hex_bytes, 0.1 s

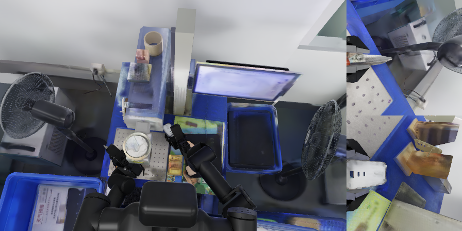R 3 1329 415, -38 65 66, 87 0 50, 52. L -304 1321 295, -59 67 45, 61 0 79, 21. Camera 1362, 1 93 36, 100 -1 0

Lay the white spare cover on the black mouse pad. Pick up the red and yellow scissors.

812825798800800800E4E7F77E97DD79480085AFF1
